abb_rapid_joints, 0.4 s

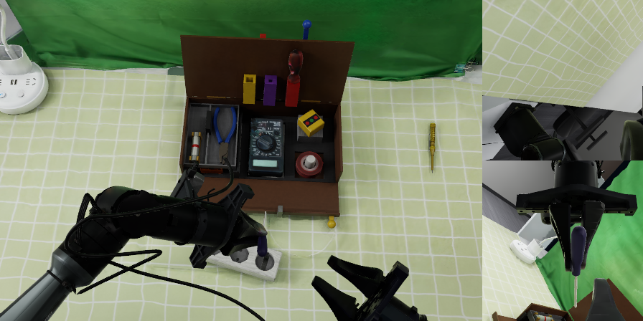R joints 9 45 -15 -61 -60 10, 178 -100 305, 52 85 11, 59 -44 67, 33. L joints -35 81 -73 -43 57 -56, 238 1 278, 11 -77 -63, 58 -46 67, 11. Camera 11 9 1027, 42 3 -91, 7 -100 0
T_ROB_R: MoveAbsJ [9.1,44.9,-14.6,-61.2,-59.7,10.2], vmax, fine, tool0;
T_ROB_R: g_MoveTo 33.3;
T_ROB_L: MoveAbsJ [-34.7,81.4,-73.4,-43.2,57.1,-55.9], vmax, fine, tool0;
T_ROB_L: g_MoveTo 10.5;

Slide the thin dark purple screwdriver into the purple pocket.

T_ROB_R: MoveAbsJ [14.2,44.7,-14.7,-59.2,-58.5,8.5], vmax, fine, tool0;
T_ROB_R: g_MoveTo 33.2;
T_ROB_L: MoveAbsJ [-38.4,79.9,-71.9,-45.1,53.9,-59.5], vmax, fine, tool0;
T_ROB_L: g_MoveTo 0.0;
